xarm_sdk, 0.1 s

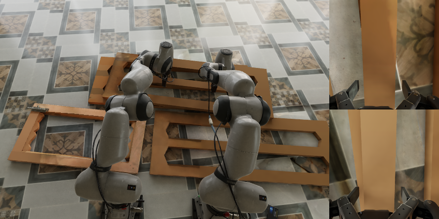R 737 -277 39, 0 -1 -100, -100 7 0, 89. L 761 57 41, 1 0 -100, 100 -7 0, 89. Camera -88 34 1187, 48 1 -88, 6 -100 2
right.set_servo_cartesian([737.0, -277.5, 38.9, -179.9, -0.3, -94.1])
right.set_gripper_position(849)
left.set_servo_cartesian([761.4, 57.4, 41.0, 179.7, -0.3, 86.0])
left.set_gripper_position(849)

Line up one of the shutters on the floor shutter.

right.set_servo_cartesian([737.3, -277.4, 39.2, -179.9, -0.2, -94.2])
right.set_gripper_position(469)
left.set_servo_cartesian([761.5, 57.7, 41.0, 179.7, -0.3, 86.0])
left.set_gripper_position(469)
